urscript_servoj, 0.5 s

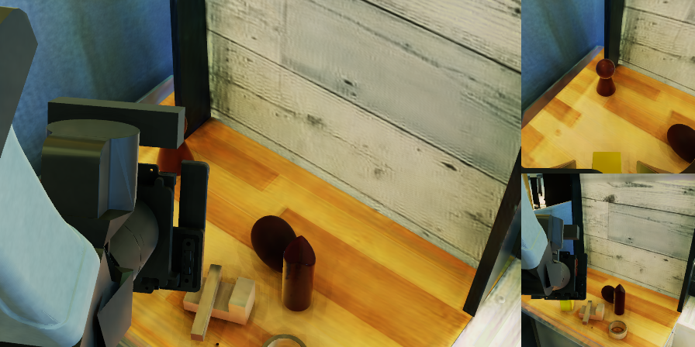R joints 30 99 21 43 -1 -1, 296 177 47, 70 43 -57, 53 -85 0, 67. Camera 28 -160 627, 51 41 -76, 62 -78 0
servoj([0.5302, 1.7219, 0.3633, 0.7444, -0.0201, -0.0117])
rq_move(23)

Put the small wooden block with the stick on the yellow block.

servoj([0.4114, 1.2431, 0.1157, 0.6508, -0.0359, -0.0115])
rq_move(5)
